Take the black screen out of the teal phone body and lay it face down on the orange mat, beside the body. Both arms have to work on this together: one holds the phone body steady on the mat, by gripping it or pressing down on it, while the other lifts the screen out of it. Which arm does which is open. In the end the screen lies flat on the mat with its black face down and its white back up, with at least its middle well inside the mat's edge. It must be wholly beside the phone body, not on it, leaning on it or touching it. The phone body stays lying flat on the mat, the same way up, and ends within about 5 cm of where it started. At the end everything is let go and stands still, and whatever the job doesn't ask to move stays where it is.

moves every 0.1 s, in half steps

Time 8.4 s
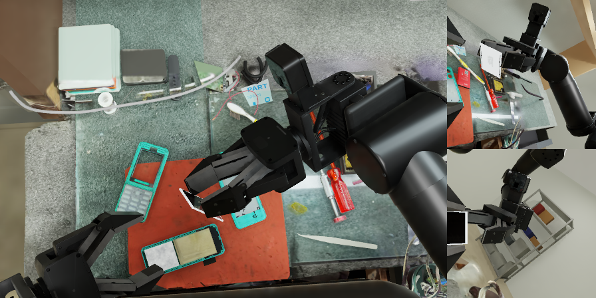C577 R494667276415491449455562564039e583655234 L482670264582531548532545417066e407627163

R506438523469504525500 L525406518527500492500
R505436521469504525500e502498510 L530410524527502490500
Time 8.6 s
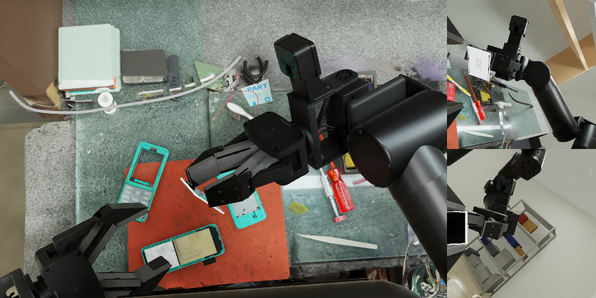C577 R495661278415477452450565558039e582655235 L485661266583524551533551421066e408628162

R507436521469506525500e507496509 L535410529527502492500
R509448519471504521500 L539422532527502492500
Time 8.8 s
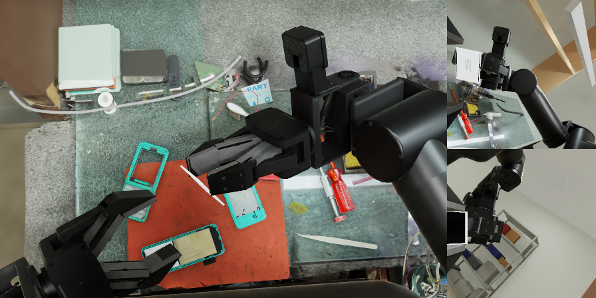C577 R495656280416468456447566553039e583655235 L487655268584519551534556424066e409629163

R506452515469504521500 L540432534529502491500
R504458514471504523500 L538454535527502492500
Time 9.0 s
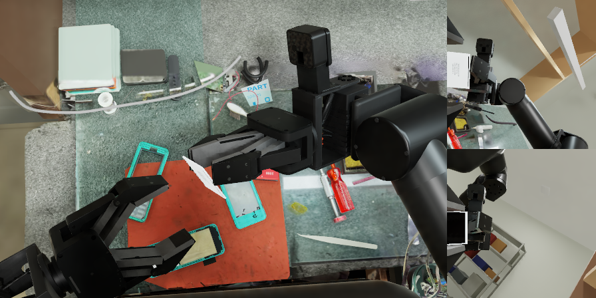C577 R496650282419455463442568545039e581656234 L492647271585510552535564431066e411634167

R504464510475504520500 L534468535525500492500
R503474508482502515500e504500497 L525486529517500493500
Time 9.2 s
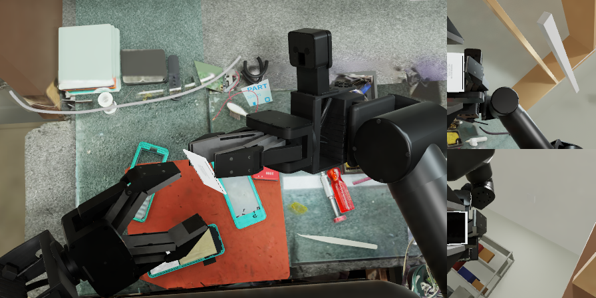C577 R497647283422447468438568540039e580656233 L495645274585504553536568436066e413638170

R503480504487502510500e512496502 L517494520511500494500
R500494500494500503500 L508498511
